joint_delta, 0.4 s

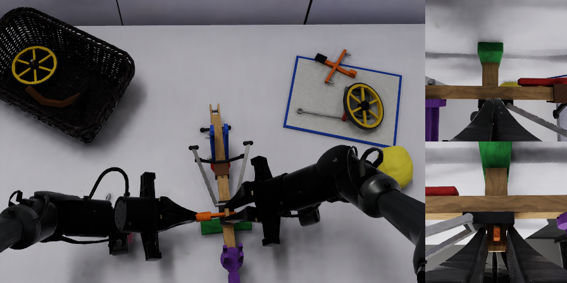R joints 27 109 -56 67 50 57, 271 -18 85, -8 70 -71, -99 -11 0, 15. L joints -13 104 -35 -90 53 -29, 265 58 71, 10 -85 -51, 99 12 -1, 0. Camera 28 14 931, 40 0 -92, 1 -100 0

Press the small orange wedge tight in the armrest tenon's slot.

R500500500501502504485 L480502492485503499500
